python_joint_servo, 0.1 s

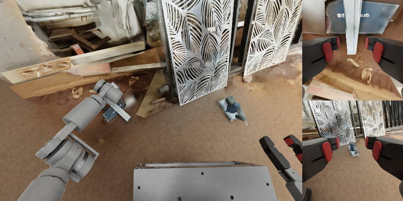R joints 20 -107 93 113 -35 30 -158, 278 -434 318, 93 2 -38, 2 -100 0, 106. L joints -129 -81 143 -40 -22 63 98, 593 498 25, 18 20 -96, -72 69 1, 106. Camera 261 199 941, 35 -2 -94, -2 -100 2
right.servo_j([0.343, -1.874, 1.630, 1.965, -0.618, 0.519, -2.764])
right.gripper.move(0.106)
left.servo_j([-2.253, -1.412, 2.501, -0.705, -0.389, 1.094, 1.716])
left.gripper.move(0.106)

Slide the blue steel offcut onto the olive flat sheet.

left.servo_j([-2.256, -1.419, 2.502, -0.691, -0.388, 1.087, 1.718])
